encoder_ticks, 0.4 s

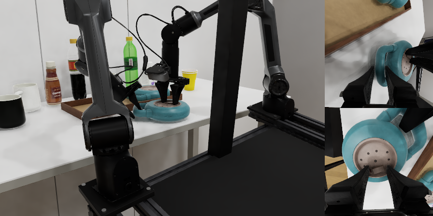R joints 45 103 -71 -2 60 -55, 242 -65 55, 0 0 -100, 98 19 0, 42. L joints -22 108 -63 -50 50 41, 285 44 26, -12 -64 -76, -47 -64 61, 28. Camera -533 597 315, 75 -61 -27, -63 -77 0
2561,3223,1246,2025,2734,1421,42,1796,3276,1333,1482,2616,2520,28

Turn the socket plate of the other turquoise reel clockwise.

2557,3235,1258,2018,2700,1189,42,1798,3278,1333,1482,2614,2523,0
